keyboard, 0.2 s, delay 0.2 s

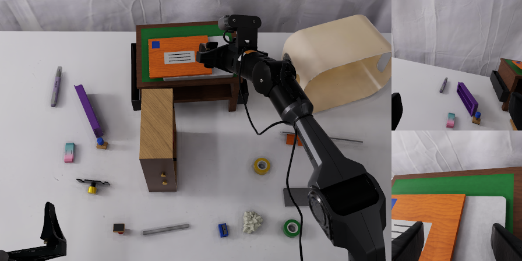R 48 778 595, -43 56 71, 90 36 27, 63. L -306 742 207, -11 2 99, 98 -17 11, 100. Camera 972, 0 89 45, 100 0 0

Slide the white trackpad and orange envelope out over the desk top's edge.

R> d3 x1
